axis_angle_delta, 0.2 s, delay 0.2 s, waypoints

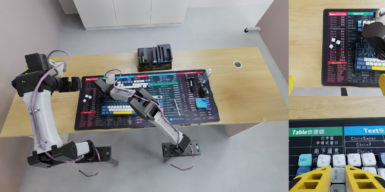R 445 145 24, 76 -1 -66, 0 -100 0, 15. L 272 298 321, 49 3 -87, 2 -100 -2, 94. Camera -123 -48 936, 45 -1 -89, -6 -100 -1

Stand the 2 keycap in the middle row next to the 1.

right position: 0.0 0.0 0.8; rotation: 0.56 0.50 0.66 0.1; gripper: 2.1
left position: 0.5 0.0 -1.5; rotation: 0.07 0.08 -0.99 6.4; gripper: 3.5
